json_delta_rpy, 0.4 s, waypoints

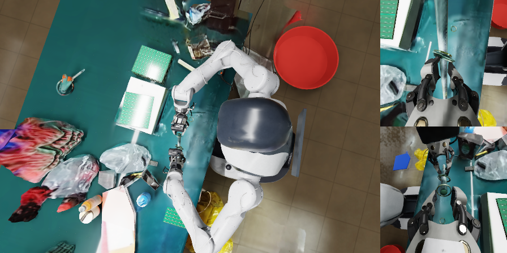R 337 33 231, -6 86 -51, 99 -2 -14, 35. L 327 135 162, 6 -74 -67, -100 -8 0, 17. Camera 263 71 1505, 2 -7 -100, -99 -17 0

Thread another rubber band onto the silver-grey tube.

{"right": {"position": {"x": -2.1, "y": 15.4, "z": -14.4}, "rotation": {"roll": -0.1, "pitch": 0.2, "yaw": -0.1}, "grip": 0.27}, "left": {"position": {"x": -0.1, "y": 0.3, "z": -0.2}, "grip": 0.00}}
